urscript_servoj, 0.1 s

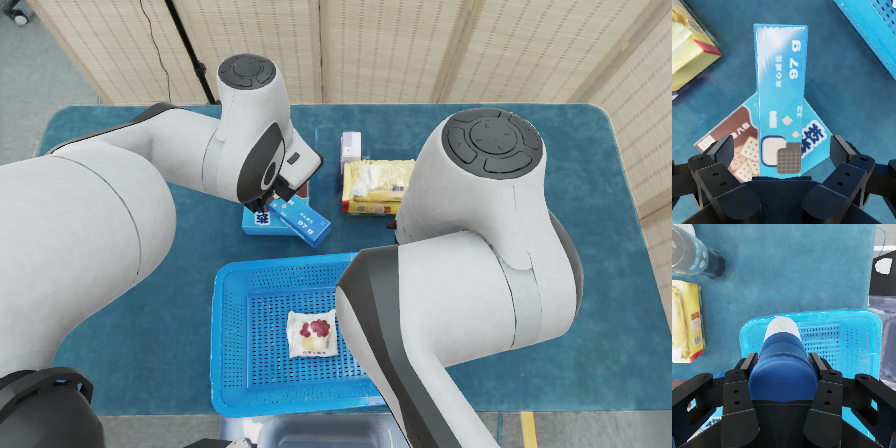R joints 13 -19 7 -141 3 121 59, 401 -94 285, -1 0 -100, -100 -9 1, 44. L joints -6 18 -5 -119 2 137 66, 572 139 138, -1 0 -100, -83 56 1, 85. Camera 239 3 854, 36 3 -93, 9 -100 1
servoj([0.2351, -0.3383, 0.1288, -2.4538, 0.0508, 2.1085, 1.0212]) # right
rq_move(122) # right
servoj([-0.1058, 0.3136, -0.0906, -2.0832, 0.0402, 2.3876, 1.1567]) # left
rq_move(0) # left

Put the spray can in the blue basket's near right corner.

servoj([0.2647, -0.4669, 0.1650, -2.5548, 0.0867, 2.0877, 1.0867]) # right
rq_move(242) # right
